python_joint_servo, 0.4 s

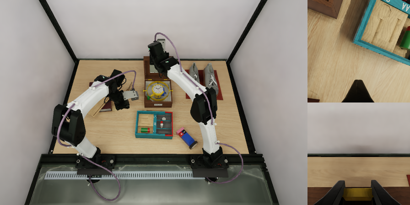R joints 34 124 120 -31 29 19, 541 -36 270, 87 1 -50, 1 -100 0, 30. L joints -21 93 73 -63 20 46, 271 139 139, -1 -35 -94, -93 -34 14, 0. Camera -179 -1 961, 50 -1 -86, 0 -100 1
right.servo_j([0.591, 2.169, 2.096, -0.540, 0.500, 0.328])
right.gripper.move(0.030)
left.servo_j([-0.361, 1.628, 1.278, -1.097, 0.345, 0.794])
left.gripper.move(0.000)

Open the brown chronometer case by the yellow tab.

right.servo_j([0.585, 2.188, 2.097, -0.518, 0.504, 0.326])
right.gripper.move(0.027)
